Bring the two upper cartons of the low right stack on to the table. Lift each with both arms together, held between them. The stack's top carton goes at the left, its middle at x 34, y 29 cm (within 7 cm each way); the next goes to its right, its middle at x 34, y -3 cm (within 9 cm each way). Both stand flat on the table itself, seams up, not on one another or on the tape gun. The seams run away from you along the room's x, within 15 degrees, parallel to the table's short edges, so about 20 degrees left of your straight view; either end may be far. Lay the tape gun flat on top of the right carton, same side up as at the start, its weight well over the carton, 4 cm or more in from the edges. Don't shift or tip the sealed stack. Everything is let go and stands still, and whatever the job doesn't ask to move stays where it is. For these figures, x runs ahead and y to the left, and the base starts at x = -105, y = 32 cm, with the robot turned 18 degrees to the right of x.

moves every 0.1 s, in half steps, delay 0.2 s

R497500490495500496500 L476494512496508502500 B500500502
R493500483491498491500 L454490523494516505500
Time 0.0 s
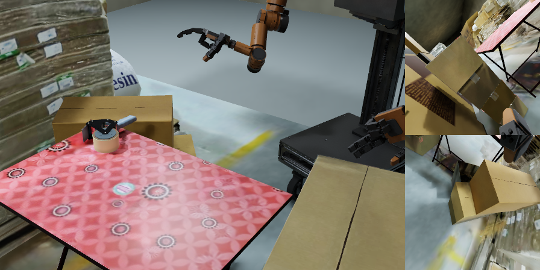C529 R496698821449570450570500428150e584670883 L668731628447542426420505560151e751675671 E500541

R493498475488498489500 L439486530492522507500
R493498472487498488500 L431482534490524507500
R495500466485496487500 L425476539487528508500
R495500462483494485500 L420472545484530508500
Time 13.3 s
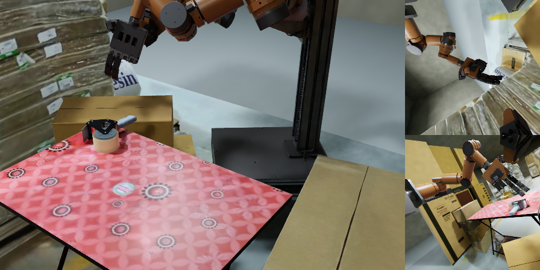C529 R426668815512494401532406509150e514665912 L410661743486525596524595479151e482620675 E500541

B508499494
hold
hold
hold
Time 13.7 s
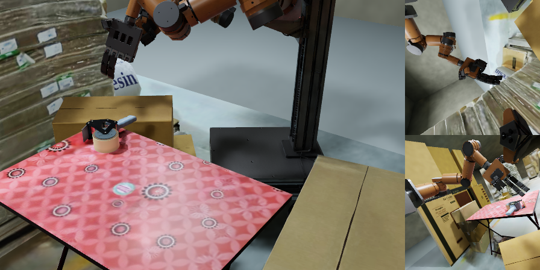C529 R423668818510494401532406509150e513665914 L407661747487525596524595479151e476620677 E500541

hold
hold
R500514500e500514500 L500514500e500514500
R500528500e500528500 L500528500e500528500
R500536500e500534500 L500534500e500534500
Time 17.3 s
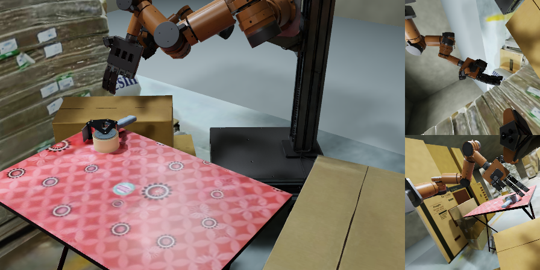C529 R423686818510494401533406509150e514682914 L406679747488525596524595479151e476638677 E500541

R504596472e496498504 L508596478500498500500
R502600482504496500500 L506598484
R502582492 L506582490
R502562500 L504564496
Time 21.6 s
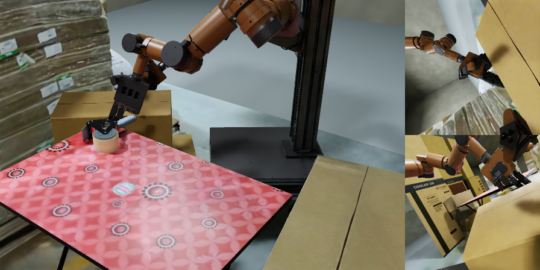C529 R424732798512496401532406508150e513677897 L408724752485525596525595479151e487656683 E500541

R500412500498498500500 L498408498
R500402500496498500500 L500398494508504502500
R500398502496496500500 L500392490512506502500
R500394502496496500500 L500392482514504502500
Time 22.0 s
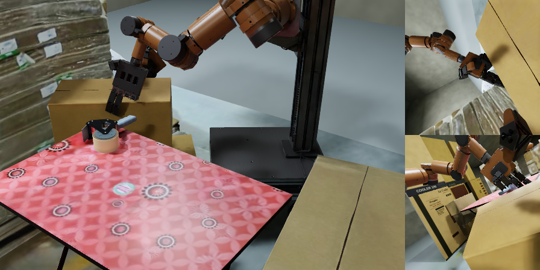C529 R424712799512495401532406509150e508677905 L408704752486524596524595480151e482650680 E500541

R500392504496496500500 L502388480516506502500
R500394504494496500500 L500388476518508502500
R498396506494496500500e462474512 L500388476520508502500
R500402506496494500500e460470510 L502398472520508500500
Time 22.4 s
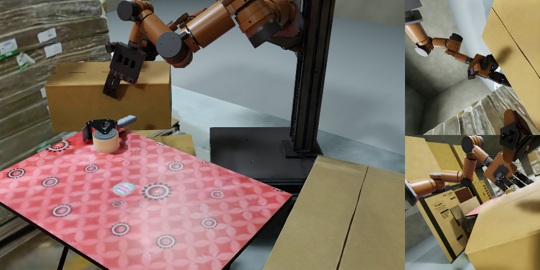C529 R424692800515493401531406511150e504675908 L409683749490515598523597488151e478646672 E500541

R500404506496494502500 L500402472522506500500
R500414504494496502500 L500412474520506502500
R500424504 L502422476518508502500
R500438504498496500500 L500438480516506502500
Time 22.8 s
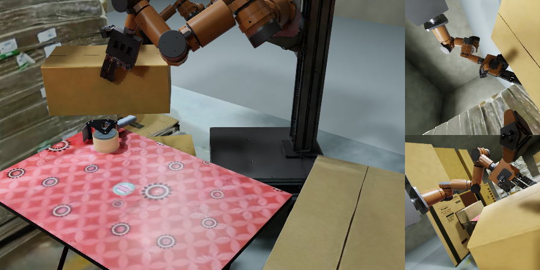C529 R424668802518490402531406516150e496669909 L410657743496496600522597504151e475640661 E500541

R500446504496496500500 L498450482512504502500e498498490
R498464504 L500466488508504500500e498498496
R500480500 L500480494506502500500
R502490500 L500492496
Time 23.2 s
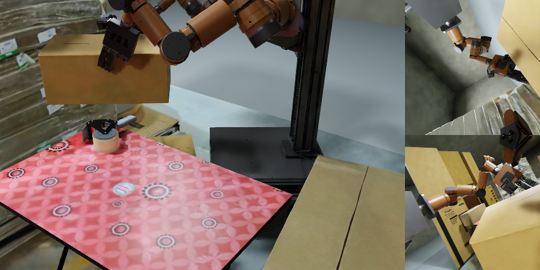C529 R424656803520488403530406518150e492665909 L410644739501486599522597514151e475638657 E500541

hold
hold
hold
R500486498e500486502 L502486502e500486500
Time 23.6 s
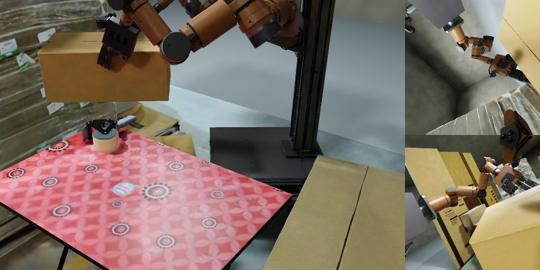C529 R424654803521487403530407518150e491664908 L410642738502484599522596515151e474637656 E500541

R500472498e500472502 L502472502e500472500
R500466498e506464504 L500466500e502466502
R500464500e506460504 L500462500e502462502
R500466500e510462504 L500466500e504466502
R502464500e510458504 L500464500e504462502
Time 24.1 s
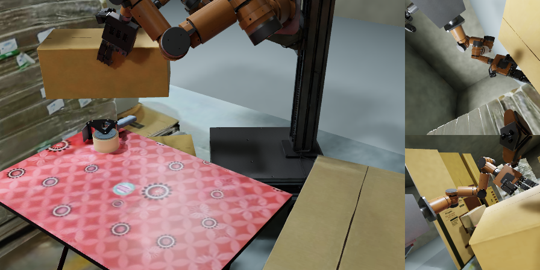C529 R424648803520487403530407519150e490659908 L410637738502484599522596515151e474632656 E500541

R502464498e508460502 L500464500e504462500
R500464498e504464502 L500464500e502464500
R500466500e508462504 L500466500e504466502
R502470500e508466504 L502470502e504468502
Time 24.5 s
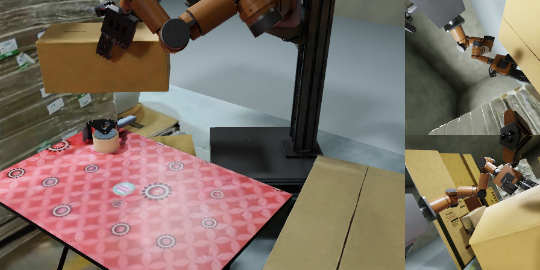C529 R424642803520487403530406518150e490653908 L410631738502484599522596515151e474626656 E500541

R502484498e506482502 L500484502e502482500
Re508492502 L500496500e504494500
Re508494504 Le504498502
Re508494504 Le504498502
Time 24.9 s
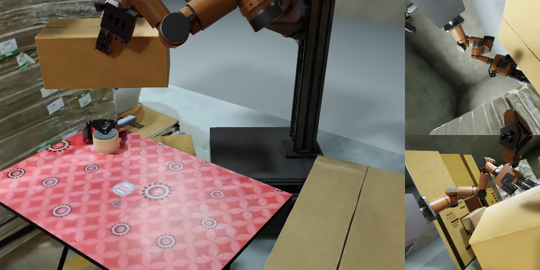C529 R424637803520487403530407518150e490648908 L410626738502484599522596515151e474621656 E500541

Re508494504 Le504496502
Re508494504
Re510496502
Re510496502
Re508494504
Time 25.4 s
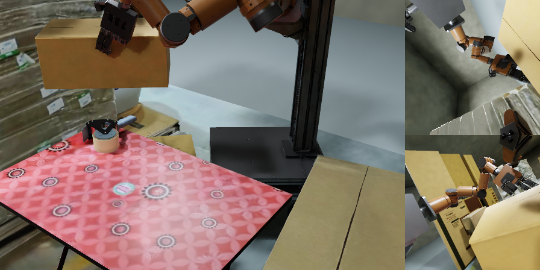C529 R424637803520488403530407518150e490648908 L410626738502484599522596515151e474621656 E500541

Re508494504
Re508494504
Re508494504
B501504505
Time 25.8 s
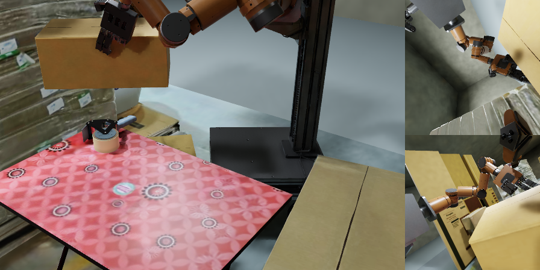C529 R424637803520487403530407518150e490648908 L410626738502484599522596515151e474621656 E500541

B500509510
B498514515
B497518518
B496520520
B496521523
B496522524
B496522524
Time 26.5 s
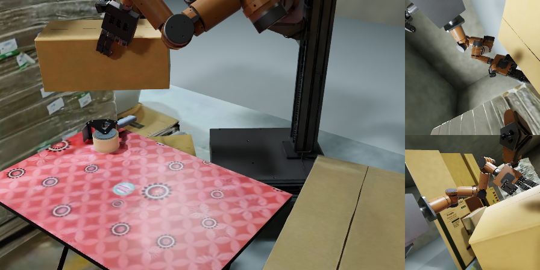C529 R424637796522487403530407519150e488648903 L412626731500484599521596516151e478621650 E500541

B496522524
B496522524
B496521524
B496521525
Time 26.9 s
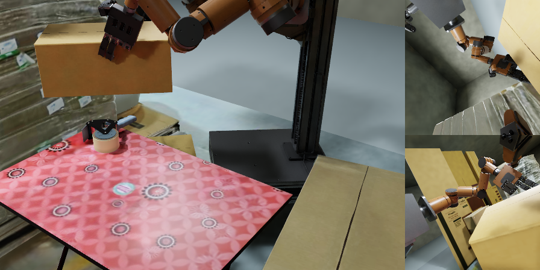C529 R426637785526487404529407520150e486648894 L416626720496484599521596517151e485621642 E500541

B496521525
B496521525
B496522524
B496522524
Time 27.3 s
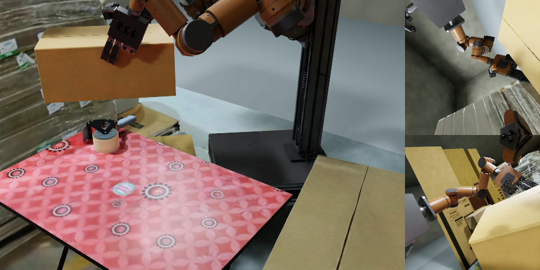C529 R428637774530487405528407521150e483648885 L420626708492484598520596517151e492621633 E500541

B496522524
B496522524
B496521525
B496521525
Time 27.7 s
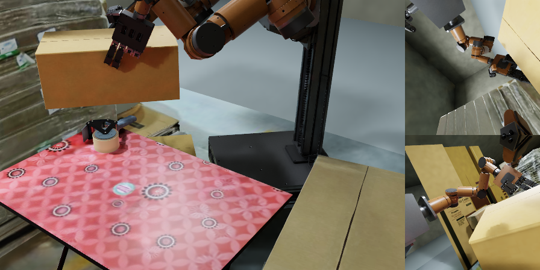C529 R430637763533487407528407522150e481648877 L425626697488484598519596518151e499621625 E500541

B496521525
B497521524
B497521524
B497522524
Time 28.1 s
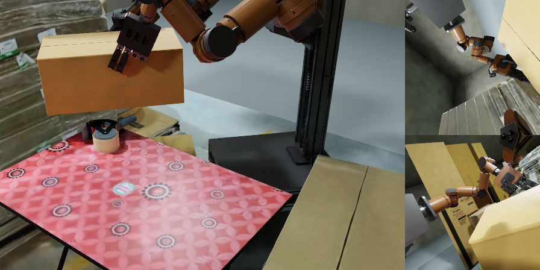C529 R432637752537487408527407523150e479648868 L430626686485484597519596519151e507621617 E500541

B496522524
B496522524
B496522525
B496521525
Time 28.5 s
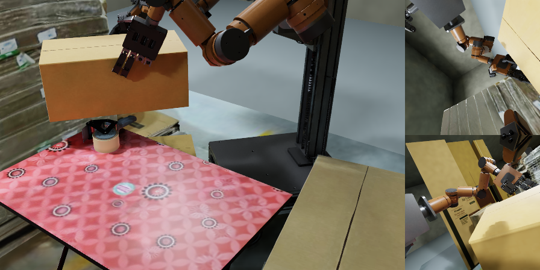C529 R435637743540487409526407524150e478648860 L435626677481484597518596520151e514621610 E500541

B496521525
B497521525
B497521524
B497521524
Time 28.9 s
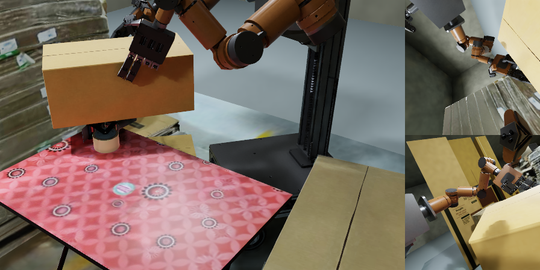C529 R439637731544487411525407525150e477648850 L442626665477484596517596520151e524621601 E500541

B497521524
B496521524
B496521524
B496521524
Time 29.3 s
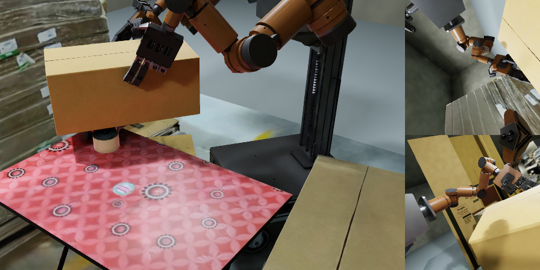C529 R443637720547487413524407526150e476648841 L448626655473484595516596521151e533621594 E500541

B497521525
B497521525
B497521525
B497522524
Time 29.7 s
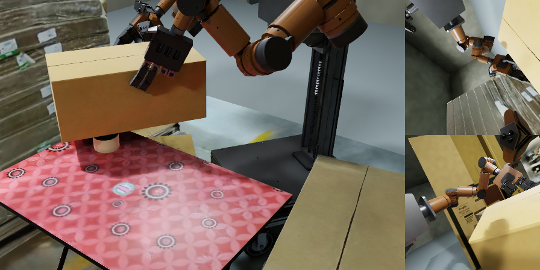C529 R447637710551487415523407527150e476648832 L455626645470484594516596522151e542621588 E500541

B497522524
B497522524
B500521525
B504520525
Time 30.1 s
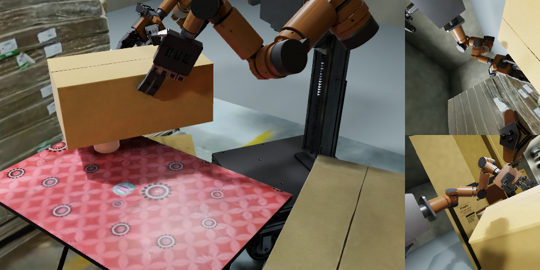C529 R451637700554487417522407528150e475648822 L462626635466484593515596522151e551621581 E500541

B507519525
B510519526
B509515520
B509515520
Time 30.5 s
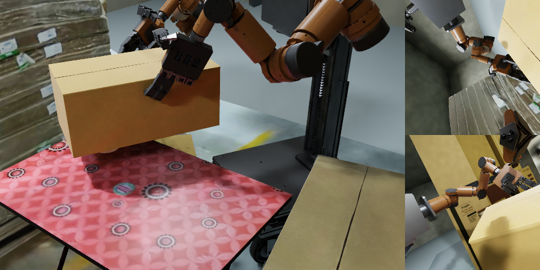C529 R455637691557487419521407529150e474648814 L467626626463484592514596523151e558621576 E500541

B510515521
B510517523
B511518523
B512519524
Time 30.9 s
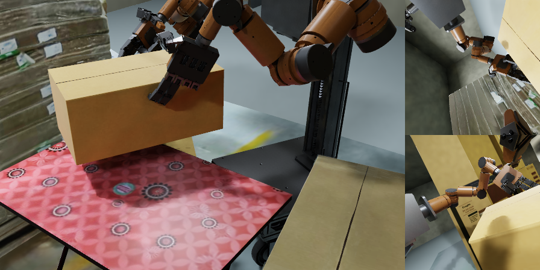C529 R457637681560487421520407530150e472648804 L472626616460484590513596523151e564621569 E500541

B510515519
B510515520
B510515521
B510516523
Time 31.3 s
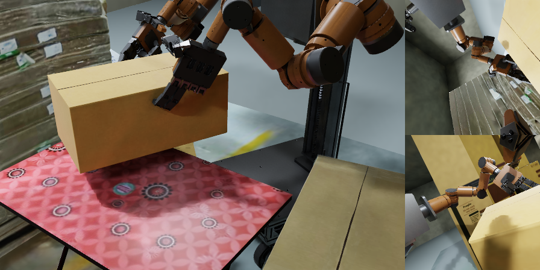C529 R458637671562487423519407530150e469648795 L476626607456484589512596524151e570621563 E500541

B511518523
B512519525
B509515519
B510515520
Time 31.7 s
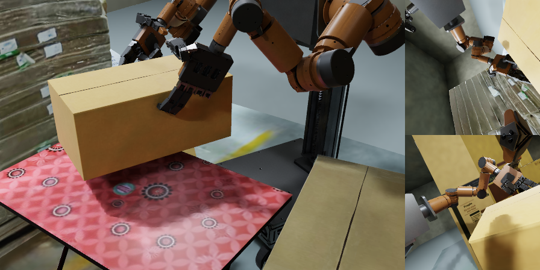C529 R460637662565487425518407531150e467648786 L480626599454484587512596524151e575621558 E500541

B510515521
B511516523
B512518523
B510515519
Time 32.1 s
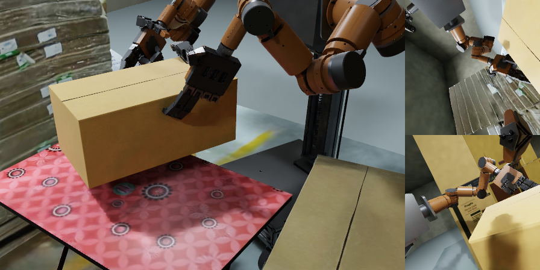C529 R463637654567487427517407531150e466648779 L484626592451484586511596524151e580621554 E500541

B510515520
B510515521
B511516523
B511518523
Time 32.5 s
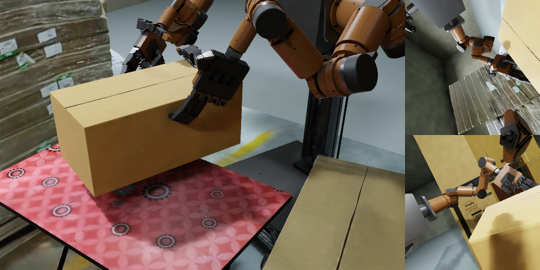C529 R465637644570487429516407532150e464648768 L489626582448484584510596525151e587621548 E500541

B512518524
B509515519
B510515520
B510515521
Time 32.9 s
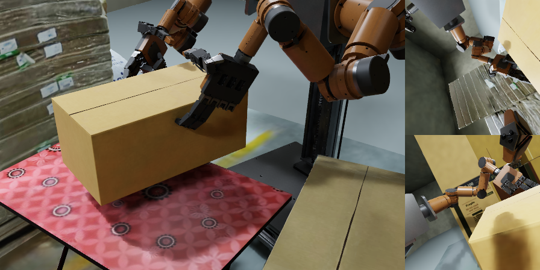C529 R468637635572487432514407532150e463648759 L494626574445484582509596525151e593621543 E500541

B511516523
B512518523
B512518524
B510514520
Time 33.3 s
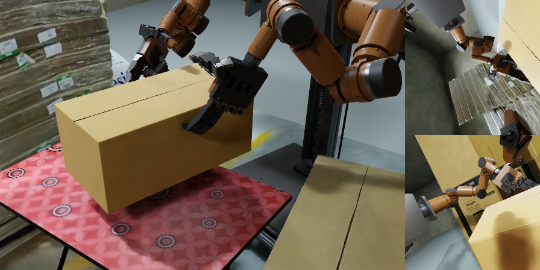C529 R472637627574487434513407533150e462648751 L499626566443484580508596525151e599621539 E500541

B510514520
B510515521
B511516522
B512518523
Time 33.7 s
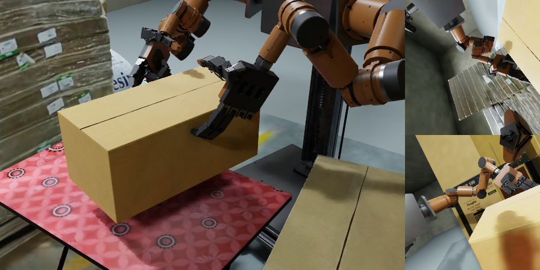C529 R475637618576487437512407533150e461648741 L505626559440484578507596526151e606621534 E500541

B512518524
B510514519
B510514520
B510515521
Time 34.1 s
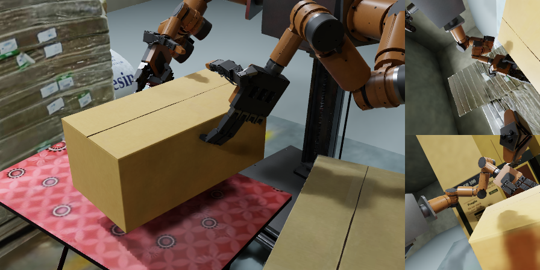C529 R479637610578487439511407534150e461648733 L510626552438484576507596526151e612621531 E500541

B511516523
B512518523
B512518525
B510514520
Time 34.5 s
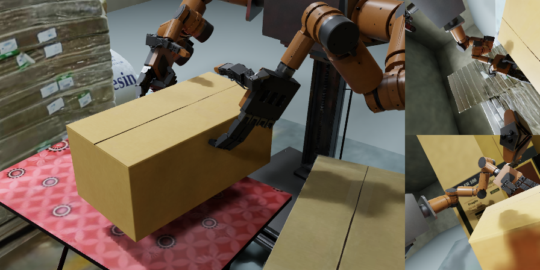C529 R482637602580487442510407534150e461648725 L515626545435484574506596526151e618621527 E500541

B510514520
B510515521
B509512517
B507509512
